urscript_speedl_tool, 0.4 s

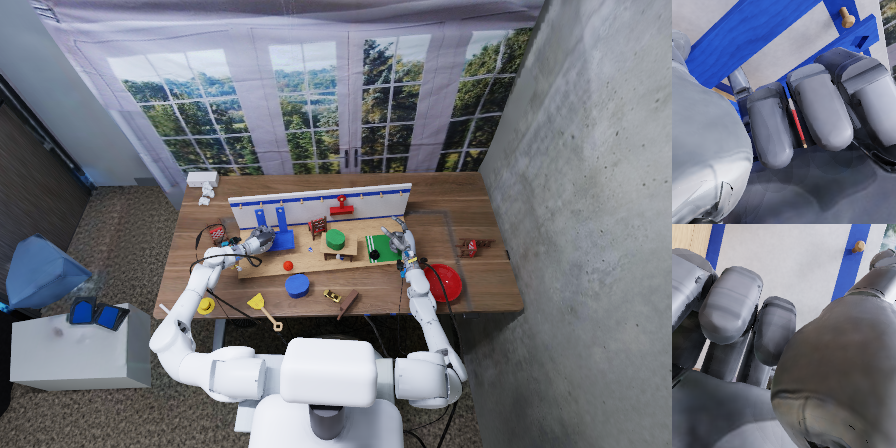R 209 1243 812, -83 -6 56, -47 -47 -75, 95, tips -69 -105 242, -69 -218 241, -21 -128 155, -1 -126 152, 16 -134 143. L -302 1269 819, -14 12 98, 99 -4 15, 33, tips -73 152 216, -73 195 216, -33 154 119, -11 157 116, 4 170 108. Camera 1381, 0 83 55, 100 0 0

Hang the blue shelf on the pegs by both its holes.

speedl(in_tool([0.000, 0.000, 0.000, 0.00, 0.00, 0.00]), a=5) # right
rq_move(0) # right
set_thumb([0.000, 0.000, 0.000]) # right
set_index([0.000, 0.000, 0.000]) # right
set_middle([0.000, 0.000, 0.000]) # right
set_ring([0.000, 0.000, 0.000]) # right
set_little([0.000, 0.000, 0.000]) # right
speedl(in_tool([0.001, 0.014, 0.017, -0.11, -0.03, 0.02]), a=5) # left
rq_move(255) # left
set_thumb([0.000, 0.000, 0.000]) # left
set_index([0.000, 0.000, 0.000]) # left
set_middle([0.000, 0.000, 0.000]) # left
set_ring([0.000, 0.000, 0.000]) # left
set_little([0.000, 0.000, 0.000]) # left
